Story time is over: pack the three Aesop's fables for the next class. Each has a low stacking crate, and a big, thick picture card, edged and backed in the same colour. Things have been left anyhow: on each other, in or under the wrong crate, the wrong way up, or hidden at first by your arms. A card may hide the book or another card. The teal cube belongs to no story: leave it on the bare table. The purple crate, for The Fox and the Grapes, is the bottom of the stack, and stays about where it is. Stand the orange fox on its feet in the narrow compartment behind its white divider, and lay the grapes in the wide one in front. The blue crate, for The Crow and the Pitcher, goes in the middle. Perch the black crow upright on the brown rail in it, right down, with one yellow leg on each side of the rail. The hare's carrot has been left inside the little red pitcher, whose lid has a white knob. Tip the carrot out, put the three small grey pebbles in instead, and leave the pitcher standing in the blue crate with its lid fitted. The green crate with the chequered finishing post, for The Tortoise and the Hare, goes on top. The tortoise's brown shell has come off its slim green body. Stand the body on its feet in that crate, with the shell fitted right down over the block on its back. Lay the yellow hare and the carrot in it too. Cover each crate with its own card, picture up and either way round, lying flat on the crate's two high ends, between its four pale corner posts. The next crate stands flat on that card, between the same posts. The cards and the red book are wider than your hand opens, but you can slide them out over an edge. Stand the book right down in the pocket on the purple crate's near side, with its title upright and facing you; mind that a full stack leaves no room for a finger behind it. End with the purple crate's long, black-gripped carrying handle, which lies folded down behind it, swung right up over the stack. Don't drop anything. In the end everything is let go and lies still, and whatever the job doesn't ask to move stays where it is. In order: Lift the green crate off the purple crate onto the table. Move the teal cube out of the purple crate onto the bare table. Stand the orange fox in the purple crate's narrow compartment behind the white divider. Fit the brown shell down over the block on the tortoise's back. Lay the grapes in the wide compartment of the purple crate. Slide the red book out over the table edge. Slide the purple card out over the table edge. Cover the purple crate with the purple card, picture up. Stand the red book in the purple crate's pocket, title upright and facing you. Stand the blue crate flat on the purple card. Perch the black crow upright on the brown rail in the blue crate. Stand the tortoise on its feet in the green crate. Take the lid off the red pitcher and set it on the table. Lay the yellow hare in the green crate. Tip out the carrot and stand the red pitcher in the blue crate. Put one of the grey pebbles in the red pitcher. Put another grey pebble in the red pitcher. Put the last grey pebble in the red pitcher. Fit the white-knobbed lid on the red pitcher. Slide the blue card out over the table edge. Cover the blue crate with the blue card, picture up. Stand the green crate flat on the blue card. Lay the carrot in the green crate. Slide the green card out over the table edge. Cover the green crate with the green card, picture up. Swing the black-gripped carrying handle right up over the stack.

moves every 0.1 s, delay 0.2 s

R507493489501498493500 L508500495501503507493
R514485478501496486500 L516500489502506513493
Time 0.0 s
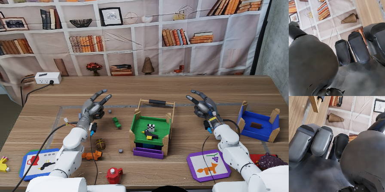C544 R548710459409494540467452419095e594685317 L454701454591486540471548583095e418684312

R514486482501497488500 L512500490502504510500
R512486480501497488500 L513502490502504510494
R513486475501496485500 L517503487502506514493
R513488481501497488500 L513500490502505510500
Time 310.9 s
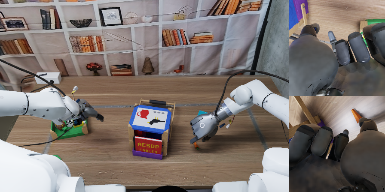C544 R555734414497594534599500510033e612641351 L443707425549587495438540567024e389599334

L472515515504508510505e499510502
L474515511503507508500e498512500
L475516512503507507500
L473515515504508509500
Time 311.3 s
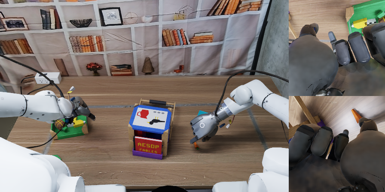C544 R555734414497594534599500510033e612641351 L433711431537593495441527576028e390600336

L473516512503507509500
L474516511503507509500e500513502
L471517514504508510500e499516502
L475515512504507507500
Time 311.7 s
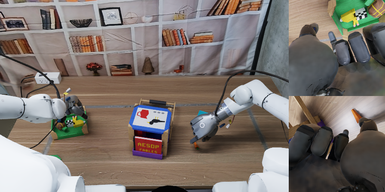C544 R555734414497594534599500510033e612641351 L421716438522598498449513585028e390604338

L475515512503507508500
L474515513503508509500
L475515512504507508500
L484512505502504505500e500512501
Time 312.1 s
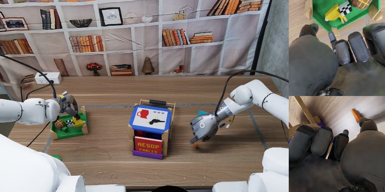C544 R555734414497594534599500510033e612641351 L411720444510599502458502591028e391608339

L487511503501503504500
L489507506501503504500
L487507507502503504500
L492506506502504503500
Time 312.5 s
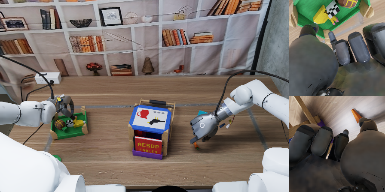C544 R555734414497594534599500510033e612641351 L405723446504600504463497593028e392611341

L492506503501503503500
L494505503500502502500
L495505503501502502500
L494505503501502502500
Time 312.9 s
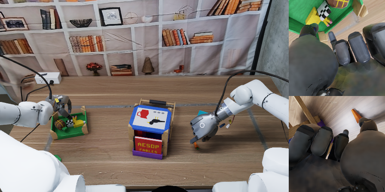C544 R555734414497594534599500510033e612641351 L403725448501600506466495594028e393613342

L495505502501502502500
L497503502
L500502501
hold
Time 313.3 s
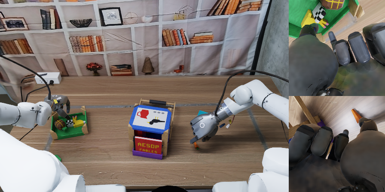C544 R555734414497594534599500510033e612641351 L400726449498600507469492595028e393614343

hold
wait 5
L500503499
L500506499
L500508499
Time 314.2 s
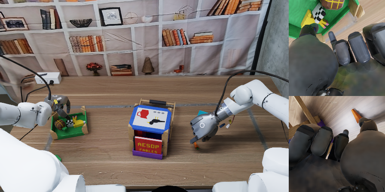C544 R555734414497594534599500510033e612641351 L401727449498600507469492595028e394615343

L500509499
L500509499
L500507499
L500507500
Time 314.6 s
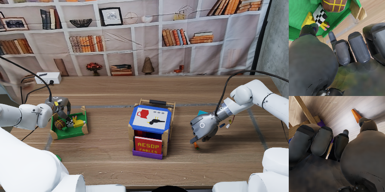C544 R555734414497594534599500510033e612641351 L401729449498600507469492595028e394617344

L500507500
L500508499
L500509499
L500508500
